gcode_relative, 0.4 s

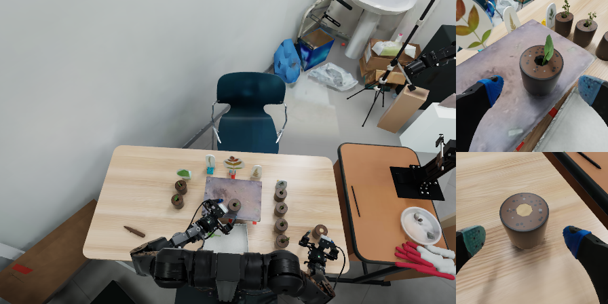R 224 -418 53, 85 -33 -42, -36 -93 -1, 88. L 294 1 158, 66 -63 -40, -72 -68 -13, 87. Camera -124 15 1309, 52 0 -85, 4 -100 2

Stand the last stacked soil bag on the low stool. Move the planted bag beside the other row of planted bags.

T1 G91 G1 X17.2 Y-7.2 Z-13.3 A-0.2 B0.1 C-0.5 S47.6
T2 G91 G1 X18.2 Y-17.8 Z-19.8 A0.3 B0.5 C0.1 S87.8
